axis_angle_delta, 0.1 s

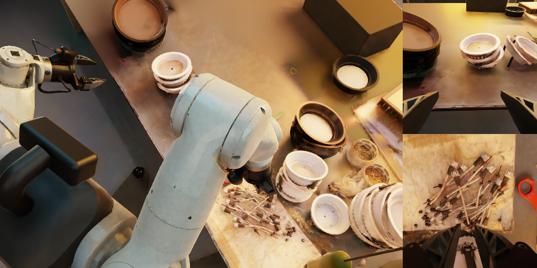R 369 -242 123, -4 -22 -97, 45 86 -21, 18. L 359 394 168, 75 -33 -57, -40 -92 1, 80. Camera 30 -289 1019, 37 28 -89, 60 -80 0

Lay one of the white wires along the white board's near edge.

right position: -2.2 -1.3 -0.9; rotation: 0.73 -0.06 0.68 13.9; gripper: 1.7
